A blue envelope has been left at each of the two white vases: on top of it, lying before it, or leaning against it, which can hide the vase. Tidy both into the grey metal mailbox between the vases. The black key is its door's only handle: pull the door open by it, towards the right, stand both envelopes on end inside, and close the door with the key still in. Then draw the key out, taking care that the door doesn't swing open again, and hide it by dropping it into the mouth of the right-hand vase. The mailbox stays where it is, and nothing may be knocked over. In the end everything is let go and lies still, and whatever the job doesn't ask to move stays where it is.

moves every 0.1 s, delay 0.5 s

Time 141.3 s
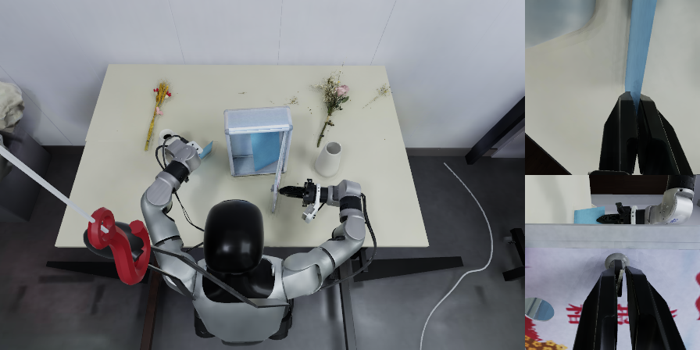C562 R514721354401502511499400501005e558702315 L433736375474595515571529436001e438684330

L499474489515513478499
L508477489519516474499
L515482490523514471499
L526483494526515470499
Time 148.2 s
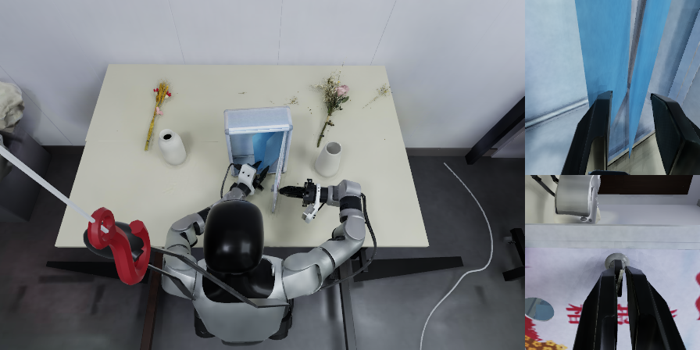C562 R514721354401502511499400501005e558702315 L505738389553510584585498447027e447721321

L484497487500494501500
L484494468501502500500
L484493455500506499500
L479483454501512499500
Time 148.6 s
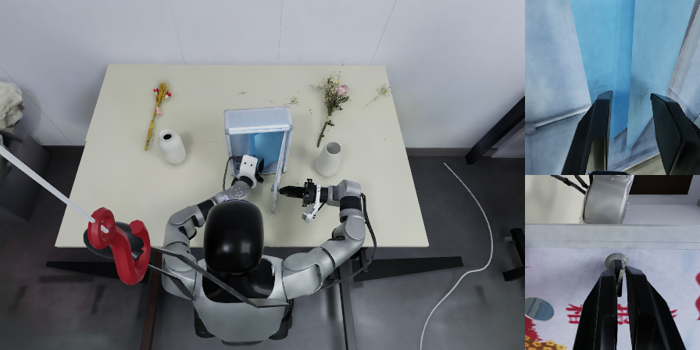C562 R514721354401502511499400501005e558702315 L500736393531526591595500468027e446716324

L481472458502517497500
L476462467503521496500
L475455473503524495500
L474454477503524495500
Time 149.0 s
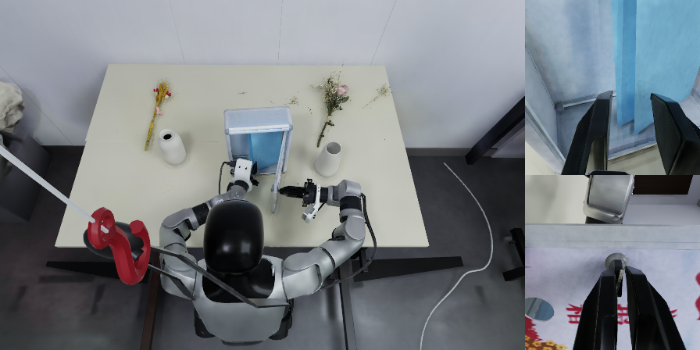C562 R514721354401502511499400501005e558702315 L493735387525527593597501474027e440716322

L473454479503523495500
L479464484503517495500
L485472489503512495500
L494485495501507496500
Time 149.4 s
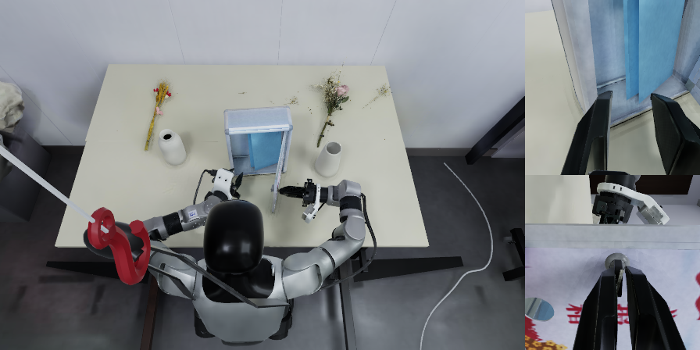C562 R514721354401502511499400501005e558702315 L482726374541525588590502457027e422709313

L494493501
L496499503
L495500503
L495500503
